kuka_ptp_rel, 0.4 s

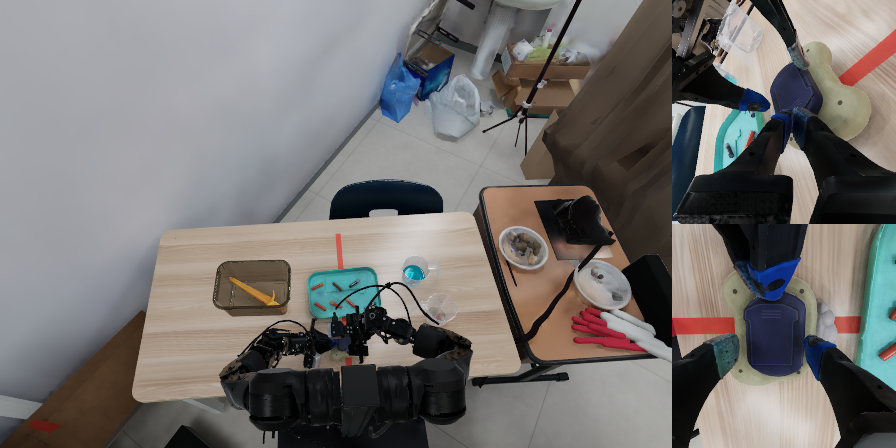R joints 33 27 -72 87 31 31 -53, 207 -7 55, -2 34 -94, 100 1 -2, 53. L joints -20 -33 65 51 37 7 -57, 205 33 54, 8 -94 -34, -63 21 -74, 0. Camera -109 45 1244, 53 -2 -85, -4 -100 0

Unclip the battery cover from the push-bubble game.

R: PTP_REL {A1 -0.11, A2 0.40, A3 -0.10, A4 0.01, A5 -0.28, A6 0.33, A7 0.79}
R: GRIP(30.0)
L: PTP_REL {A1 0.02, A2 0.13, A3 -0.07, A4 -0.03, A5 -0.20, A6 0.08, A7 -0.15}
